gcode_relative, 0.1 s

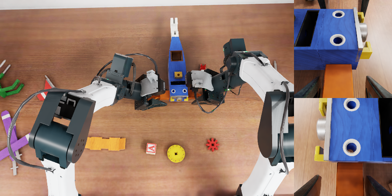R 348 -139 66, -3 61 -79, 100 0 -4, 49. L 352 -34 54, -1 -86 -50, -100 1 1, 50. Camera 24 20 904, 36 0 -93, -3 -100 -1

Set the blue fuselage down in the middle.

T1 G91 G1 X-2.8 Y-6.2 Z8.9 A0.1 B0.0 C-1.8 S49.6
T2 G91 G1 X0.3 Y3.7 Z3.5 A0.0 B0.0 C0.0 S50.5
